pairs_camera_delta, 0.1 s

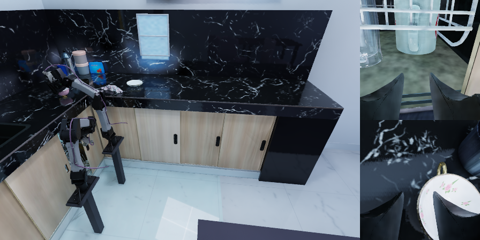R -973 -225 1493, -82 10 57, 38 -64 67, 40. L -831 96 1403, -93 32 19, 2 56 -83, 36. Camera 649, 0 -85 -52

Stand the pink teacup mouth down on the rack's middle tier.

R: position x=+0 y=+0 z=+0 rotation rx=+0.0 ry=+0.0 rz=-0.1 grip=+1 | L: position x=+0 y=+0 z=+1 rotation rx=+0.2 ry=+0.3 rz=-0.1 grip=+1
